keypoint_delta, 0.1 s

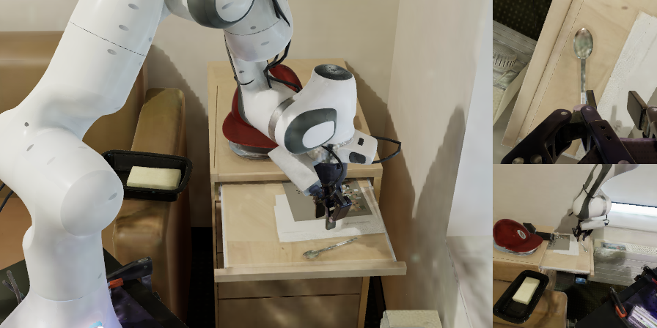R 161 972 1254, 2 100 5, -45 -4 89, 37. Camera 994, 0 56 83, 100 0 0

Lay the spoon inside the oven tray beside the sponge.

R513504486500497484494502491
